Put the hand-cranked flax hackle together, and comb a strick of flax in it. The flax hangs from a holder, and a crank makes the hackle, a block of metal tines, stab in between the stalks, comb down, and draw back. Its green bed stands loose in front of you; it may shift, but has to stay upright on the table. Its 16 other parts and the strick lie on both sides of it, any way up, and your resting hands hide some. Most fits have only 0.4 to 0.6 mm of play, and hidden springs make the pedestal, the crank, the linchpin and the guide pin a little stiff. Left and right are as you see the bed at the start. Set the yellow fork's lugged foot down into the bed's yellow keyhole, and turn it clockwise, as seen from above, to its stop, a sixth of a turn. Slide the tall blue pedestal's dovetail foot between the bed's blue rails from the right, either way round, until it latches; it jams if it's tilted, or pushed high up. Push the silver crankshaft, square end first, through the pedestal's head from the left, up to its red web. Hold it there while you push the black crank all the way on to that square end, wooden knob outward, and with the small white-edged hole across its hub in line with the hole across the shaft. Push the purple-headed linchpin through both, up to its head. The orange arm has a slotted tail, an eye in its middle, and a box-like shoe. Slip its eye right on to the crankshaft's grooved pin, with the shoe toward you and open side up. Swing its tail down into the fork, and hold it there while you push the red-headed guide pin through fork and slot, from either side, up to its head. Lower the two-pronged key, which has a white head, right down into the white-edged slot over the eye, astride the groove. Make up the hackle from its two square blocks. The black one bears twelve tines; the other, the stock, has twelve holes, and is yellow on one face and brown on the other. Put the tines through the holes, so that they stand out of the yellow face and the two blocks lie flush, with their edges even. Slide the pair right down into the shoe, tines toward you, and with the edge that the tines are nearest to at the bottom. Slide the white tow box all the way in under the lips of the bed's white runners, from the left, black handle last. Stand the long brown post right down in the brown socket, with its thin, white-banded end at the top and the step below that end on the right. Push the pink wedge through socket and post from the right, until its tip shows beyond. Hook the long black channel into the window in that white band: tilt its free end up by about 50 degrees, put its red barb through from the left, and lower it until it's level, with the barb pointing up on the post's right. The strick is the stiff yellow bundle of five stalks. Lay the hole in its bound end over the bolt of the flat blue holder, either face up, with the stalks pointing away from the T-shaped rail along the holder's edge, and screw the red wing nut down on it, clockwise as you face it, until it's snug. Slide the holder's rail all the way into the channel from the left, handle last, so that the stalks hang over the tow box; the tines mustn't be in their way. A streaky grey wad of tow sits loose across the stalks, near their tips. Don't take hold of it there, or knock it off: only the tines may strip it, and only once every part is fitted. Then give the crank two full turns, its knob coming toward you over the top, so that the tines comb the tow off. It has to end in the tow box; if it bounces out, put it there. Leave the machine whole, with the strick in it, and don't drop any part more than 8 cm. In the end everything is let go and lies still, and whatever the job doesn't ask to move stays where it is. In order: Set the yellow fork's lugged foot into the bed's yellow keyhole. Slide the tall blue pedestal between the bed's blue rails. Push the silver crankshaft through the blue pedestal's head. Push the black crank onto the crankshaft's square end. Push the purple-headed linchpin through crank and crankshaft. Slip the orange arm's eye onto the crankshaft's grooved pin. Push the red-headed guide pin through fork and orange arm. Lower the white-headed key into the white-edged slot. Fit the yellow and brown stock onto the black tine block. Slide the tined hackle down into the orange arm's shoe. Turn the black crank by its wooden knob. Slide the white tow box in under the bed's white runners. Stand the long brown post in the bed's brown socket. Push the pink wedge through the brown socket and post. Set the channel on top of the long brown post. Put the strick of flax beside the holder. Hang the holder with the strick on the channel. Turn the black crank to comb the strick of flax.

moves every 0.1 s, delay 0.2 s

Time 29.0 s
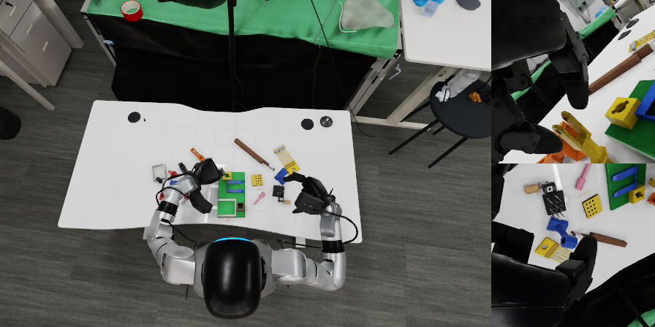C569 R537728310430570489475491597093e563716247 L465750336485586548405500470035e432717276

hold
L499506504
L498513507500499499500
L497517508
L497517507
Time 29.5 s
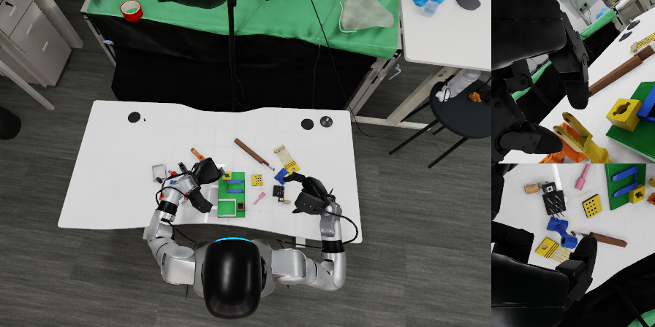C569 R537728310430570489475491597093e563716247 L465751338486587548405501470035e432717277

L497510504500500502467
L498506501500500502467
L499503500500500501480
L499503500500500501484
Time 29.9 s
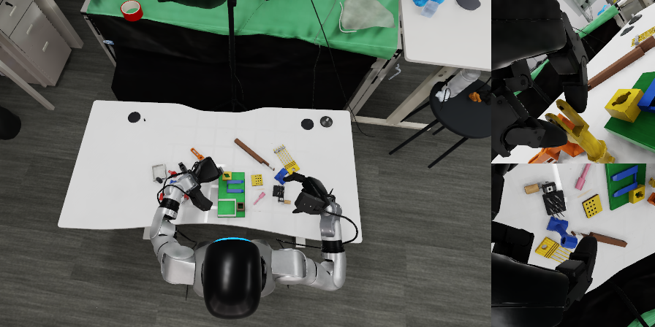C569 R537728310430570489475491597093e563716247 L464754339486587548405501469020e434717279

L499503500500500501484
L500503500500500501484
L500493499
L499484499
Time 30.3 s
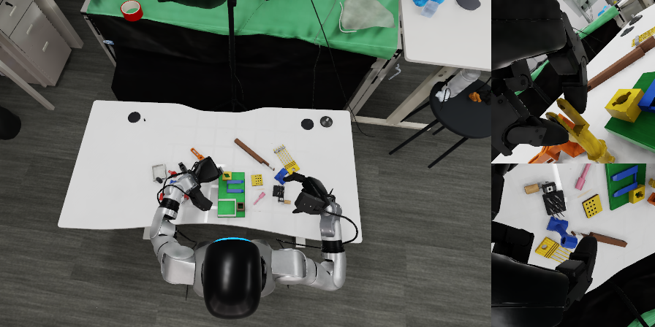C569 R537728310430570489475491597093e563716247 L464754340486587548405502469020e434717279

L501476499
L502474500
L503481500
L503489500
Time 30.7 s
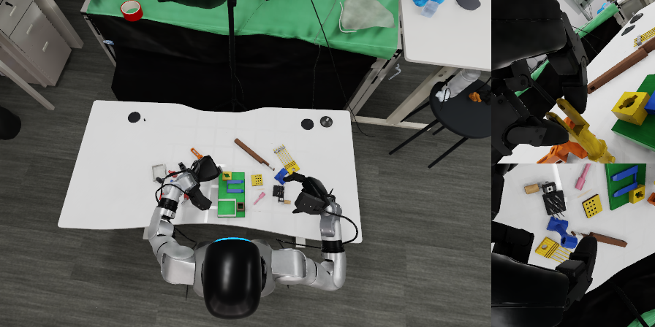C569 R537728310430570489475491597093e563716247 L463749339483587547405499468020e432716279

L502494501
L501496501
L501497501
L501497501
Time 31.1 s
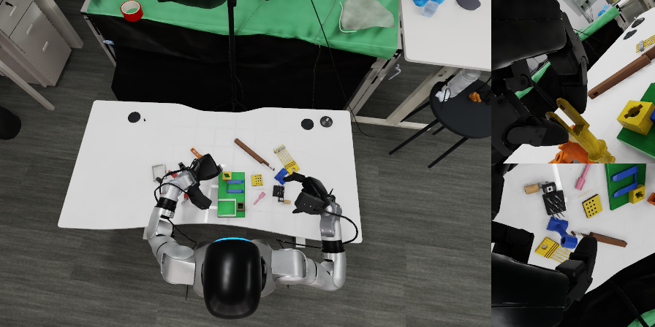C569 R537728310430570489475491597093e563716247 L464747339484587547405500469020e432715279

L501497501
L501498500
hold
hold
hold
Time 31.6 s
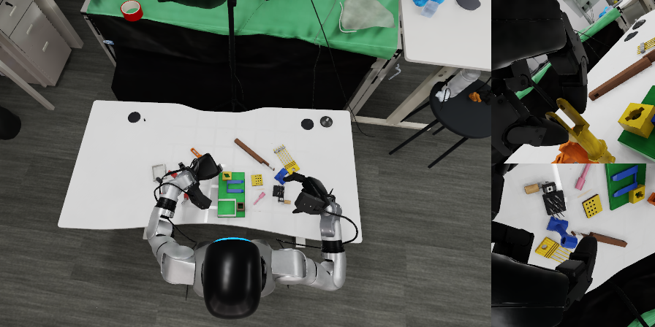C569 R537728310430570489475491597093e563716247 L464746339485587548405501469020e432715279

hold
L508495500500489500490
L517490500500479499490
L524486501502471498490
L522486503502469498490
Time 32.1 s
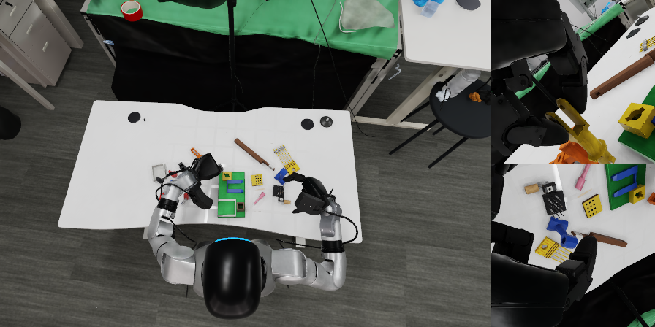C569 R537728310430570489475491597093e563716247 L467746339480587545409500459020e435718278

L520490503502468500490
L520495502501469501490
L518501500501472501490
L516504500501474502490
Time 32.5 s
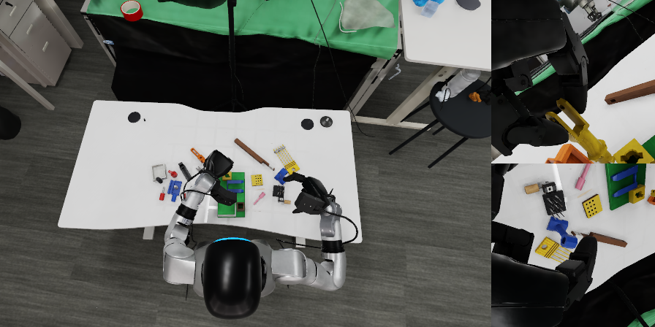C569 R537728310430570489475491597093e563716247 L476742340468588536430503429020e446724276

L510509500502484503490e515499504
L504512500502492504490e501497505
L502509499502499503490
L507505497
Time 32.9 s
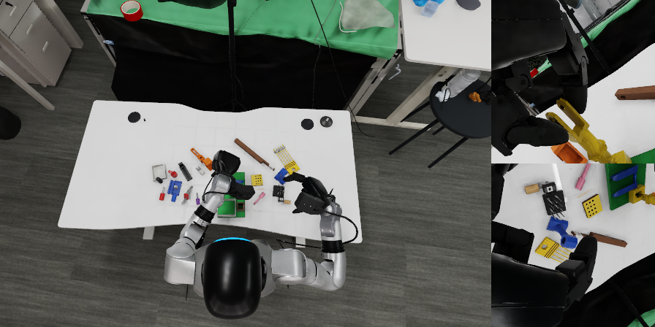C569 R537728310430570489475491597093e563716247 L478744341458586528449503414020e455726277

L506500499
L505499499
L505499499
L505499499
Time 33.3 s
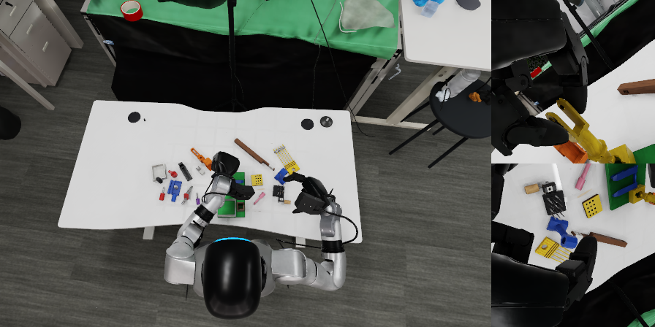C569 R537728310430570489475491597093e563716247 L479745341459587528449503414020e453725277

L504499499
L503499500
L501499500
hold
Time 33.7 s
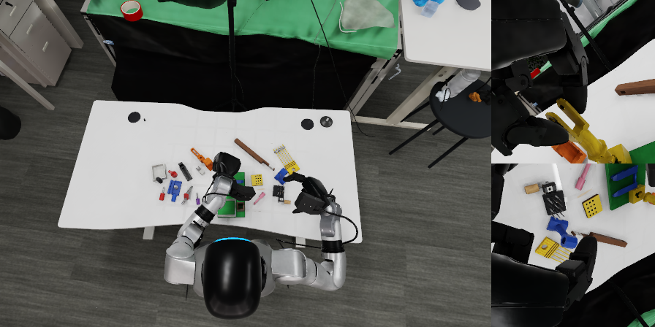C569 R537728310430570489475491597093e563716247 L480745340459587529448503415020e453725277

hold
hold
L500503500
L500506500
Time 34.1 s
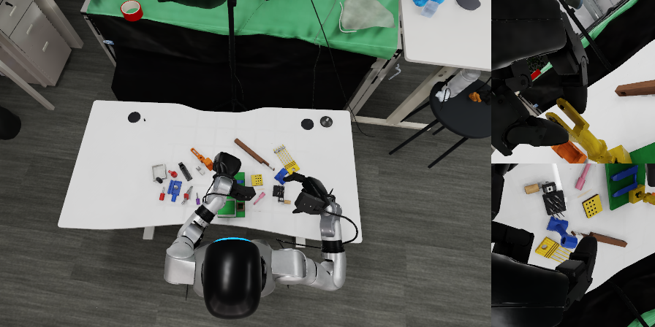C569 R537728310430570489475491597093e563716247 L480745340458586529447503415020e454725277

L500506499
L499508499e494497504
L500509499e493497505
L501509499
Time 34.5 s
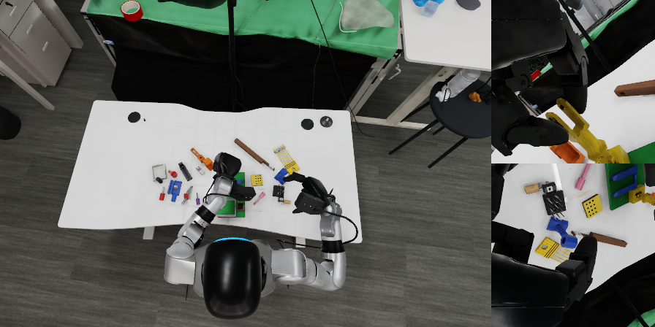C569 R537728310430570489475491597093e563716247 L480746341458586531447504415020e453725277

L501510498
L499512498497501500490
L500500500500500500490
L500500500500500500490
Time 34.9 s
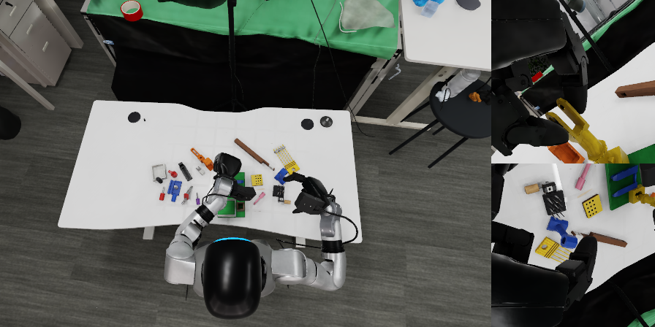C569 R537728310430570489475491597093e563716247 L480747342459585533447507415020e452724278

hold
hold
hold
L498500498
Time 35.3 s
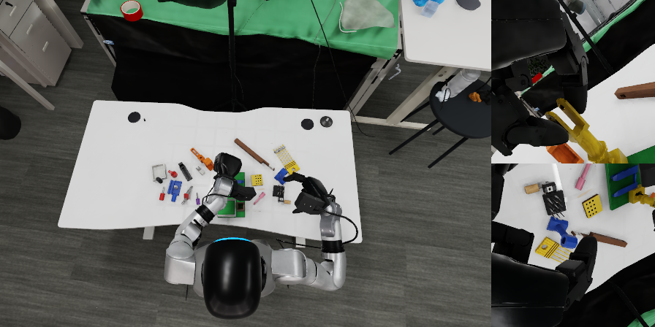C569 R537728310430570489475491597093e563716247 L481747341459585533447507416020e452724278

L498499497
L498499496
L499499497499499501490
L498500497e494497504
L498500497e493496504
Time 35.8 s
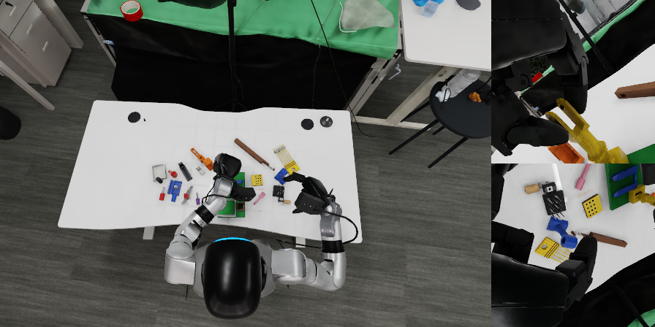C569 R537728310430570489475491597093e563716247 L480747340459585532447506415020e451724278

L500501497
L501502498
L500502500
L499502500
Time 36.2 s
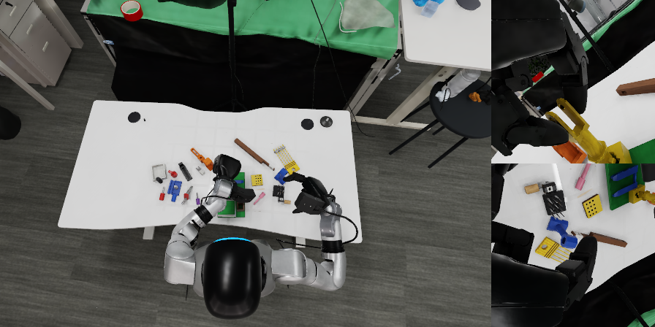C569 R537728310430570489475491597093e563716247 L480747339458585532447506415020e450724279

L499503500
L499504500
L499506500
L499507500e498497503
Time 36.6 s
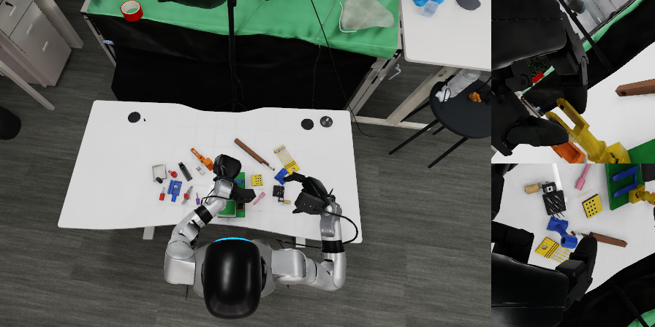C569 R537728310430570489475491597093e563716247 L480747340458585532447506415020e450724279

L499509500e498498503
L500510500
L500500500500500500490
L500500500500500500490
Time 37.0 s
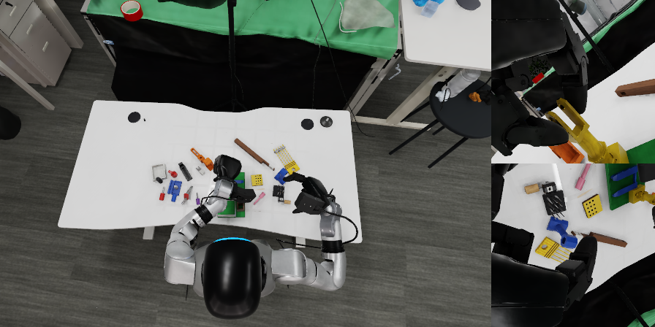C569 R537728310430570489475491597093e563716247 L480748340458584534448508415020e450723279

hold
hold
hold
L499504500
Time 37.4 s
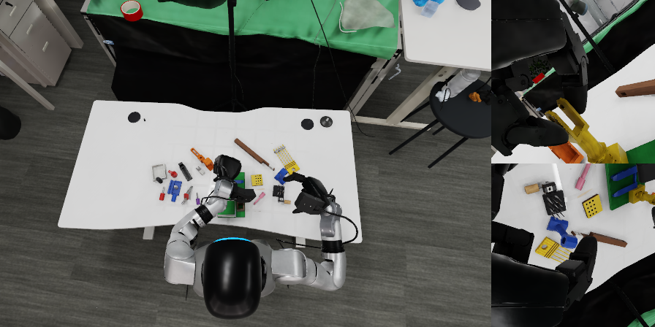C569 R537728310430570489475491597093e563716247 L480748340458584534448508415020e450723279

L499507500
L499506500
L499506500
L500507500
L500509500
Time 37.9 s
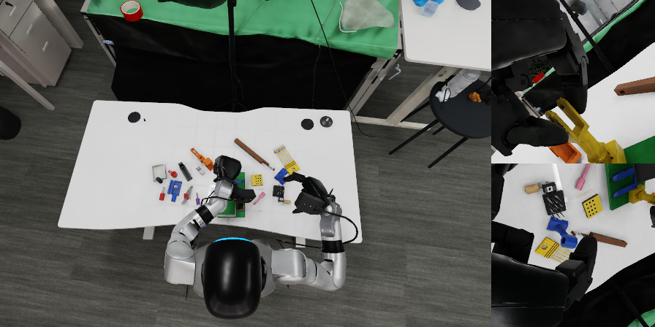C569 R537728310430570489475491597093e563716247 L480749340458584534448508415020e450724279

L499510500
L499507500
L500504500
L500500500500500500490
